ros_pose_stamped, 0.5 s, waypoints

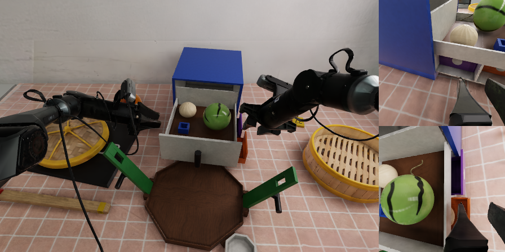R 460 -146 103, 44 25 -86, -13 -93 -34, 36. L 527 124 71, 18 -90 -38, -98 -19 -2, 33. Camera 15 33 510, 74 -1 -67, -1 -100 1
right_pose: {position: {x: 0.4596, y: -0.1459, z: 0.1032}, orientation: {x: -0.959, y: 0.103, z: -0.214, w: 0.155}}
right_gripper: {position: 0.0361}
left_pose: {position: {x: 0.5274, y: 0.1241, z: 0.0709}, orientation: {x: 0.639, y: -0.533, z: 0.433, w: 0.347}}
left_gripper: {position: 0.0326}

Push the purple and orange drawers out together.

right_pose: {position: {x: 0.4639, y: -0.1449, z: 0.0991}, orientation: {x: -0.959, y: 0.107, z: -0.208, w: 0.160}}
right_gripper: {position: 0.0350}
left_gripper: {position: 0.0335}
